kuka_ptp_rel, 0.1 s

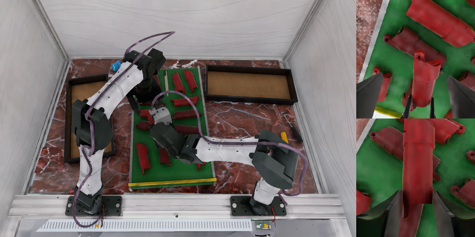R joints 66 96 58 0 34 20, 255 60 111, 77 38 -51, 46 -88 5, 35. L joints -30 119 117 -84 -12 -57, 344 118 152, 15 14 -98, 48 -88 -5, 74. Camera -182 6 952, 51 -1 -86, 0 -100 1

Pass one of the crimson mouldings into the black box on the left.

R: PTP_REL {A1 0.00, A2 0.02, A3 -0.02, A4 0.05, A5 0.00, A6 0.00}
R: GRIP(16.3)
L: PTP_REL {A1 0.01, A2 0.17, A3 0.33, A4 -0.25, A5 0.10, A6 0.09}
L: GRIP(73.8)
